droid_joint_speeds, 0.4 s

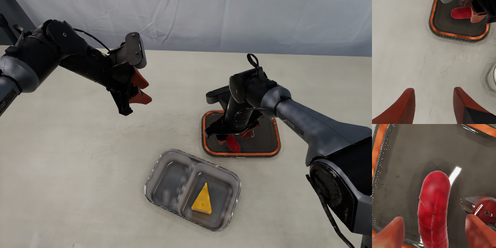R joints 26 127 -94 2 62 -1, 388 -107 36, 0 0 -100, 43 -90 0, 60. L joints -10 109 -91 -35 63 79, 415 117 186, 20 -53 -83, -96 -27 -6, 37. Camera 64 2 648, 50 2 -86, 5 -100 0

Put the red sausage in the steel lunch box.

[0.00, 0.05, 0.01, 0.01, -0.05, 0.03, 0.39, 0.00, 0.00, 0.00, 0.00, 0.00, 0.00, 0.62]
